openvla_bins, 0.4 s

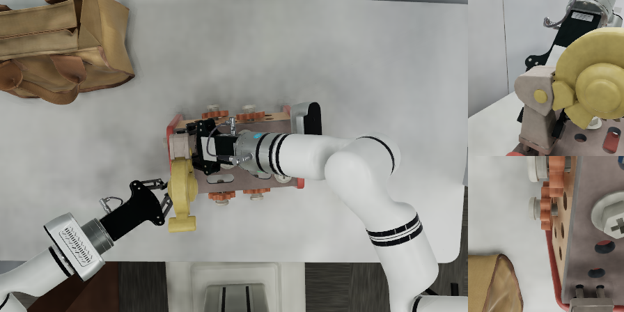R -80 -19 669, -71 -8 70, 11 97 22, 36. L -110 54 701, 76 -52 40, 52 84 11, 9. Camera 858, 0 13 -99

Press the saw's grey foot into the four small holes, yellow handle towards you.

126 127 127 128 125 128 73 128 128 128 128 128 128 37
